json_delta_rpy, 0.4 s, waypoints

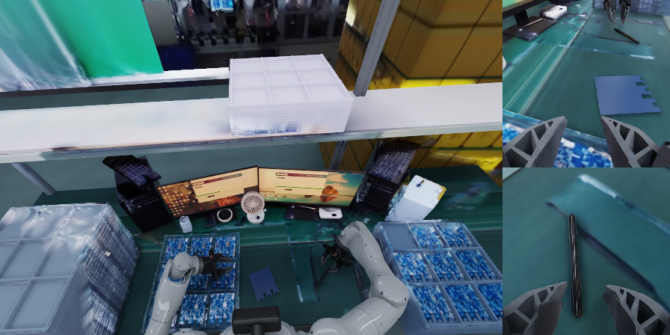R 351 -372 49, -31 42 -85, 79 62 2, 40. L 364 116 127, 20 -78 -59, -97 -25 1, 34. Camera -51 -6 1248, 68 -1 -73, -5 -100 -4

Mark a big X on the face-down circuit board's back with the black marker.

{"right": {"position": {"x": -5.6, "y": -4.0, "z": -4.4}, "rotation": {"roll": -1.9, "pitch": 0.3, "yaw": 6.8}, "grip": 0.50}, "left": {"position": {"x": -6.1, "y": -11.3, "z": -1.9}, "rotation": {"roll": 0.5, "pitch": 0.0, "yaw": -3.8}, "grip": 0.42}}
